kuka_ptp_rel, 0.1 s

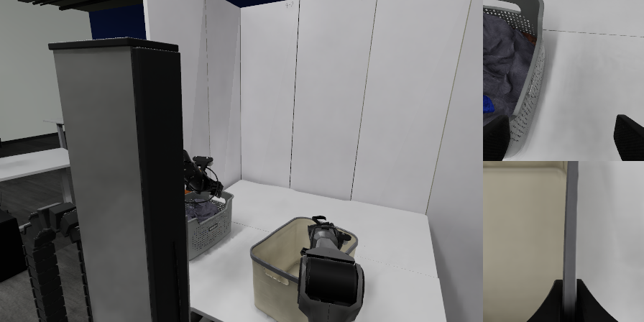R joints 14 67 -43 -19 43 38, 280 -281 185, 49 -5 -87, -22 -97 -6, 5. L joints -35 76 -77 29 63 -47, 332 187 337, 69 4 -72, 6 -100 1, 77. Camera -474 -390 758, 84 46 -29, 48 -88 0

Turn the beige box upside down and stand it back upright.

R: PTP_REL {A1 -0.82, A2 0.92, A3 -0.94, A4 1.13, A5 -0.62, A6 -1.90}
R: GRIP(0.0)
L: PTP_REL {A1 -1.24, A2 1.68, A3 -1.03, A4 1.24, A5 0.24, A6 -1.49}
L: GRIP(69.5)
